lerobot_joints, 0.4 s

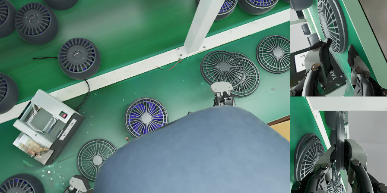R joints -120 -46 53 -120 -165 23 61, 275 -255 118, 96 -20 -20, 18 -10 98, 12. L joints 83 -14 -8 -102 154 38 -12, 162 233 23, 52 -71 -47, -28 38 -88, 25. Camera 182 15 1024, 15 -6 -99, -38 -93 0
{"right_j1.pos": -119.8, "right_j2.pos": -46.5, "right_j3.pos": 53.3, "right_j4.pos": -119.9, "right_j5.pos": -164.6, "right_j6.pos": 23.4, "right_j7.pos": 60.6, "right_grip.pos": 10, "left_j1.pos": 82.6, "left_j2.pos": -14.3, "left_j3.pos": -8.4, "left_j4.pos": -101.9, "left_j5.pos": 153.9, "left_j6.pos": 37.7, "left_j7.pos": -11.6, "left_grip.pos": 20}

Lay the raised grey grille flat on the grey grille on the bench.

{"right_j1.pos": -123.6, "right_j2.pos": -31.9, "right_j3.pos": 52.4, "right_j4.pos": -119.7, "right_j5.pos": -161.2, "right_j6.pos": 37.1, "right_j7.pos": 49.5, "right_grip.pos": 0, "left_j1.pos": 82.6, "left_j2.pos": -6.1, "left_j3.pos": -8.6, "left_j4.pos": -111.9, "left_j5.pos": 153.7, "left_j6.pos": 36.6, "left_j7.pos": -13.0, "left_grip.pos": 28}
